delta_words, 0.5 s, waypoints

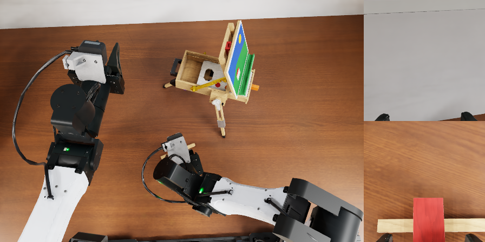R -18 845 226, -26 71 66, 93 0 37, 42. L -159 541 380, 14 0 99, 99 -1 -14, 41. Camera 896, 0 93 37, 100 0 0

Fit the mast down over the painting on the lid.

R left 4 down 15 away 8 ccw 1 open 1 L right 0 open 1
